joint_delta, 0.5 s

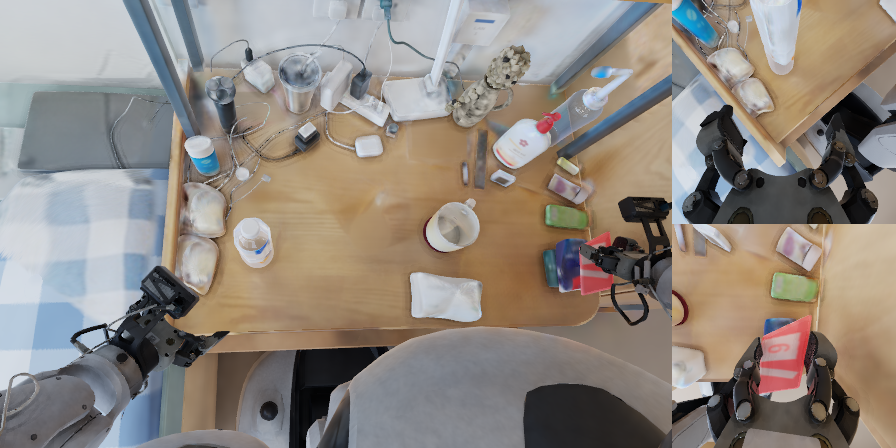R joints -133 -49 126 -130 -39 6 60, 274 -423 109, 49 0 -87, -1 -100 0, 60. L joints 75 24 -5 -133 38 8 26, 175 318 137, 54 -45 -71, -64 -77 0, 112. Camera 139 182 834, 24 -12 -96, -3 -99 12

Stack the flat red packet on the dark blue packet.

R514502450534475500461477 L500500500500500500500501
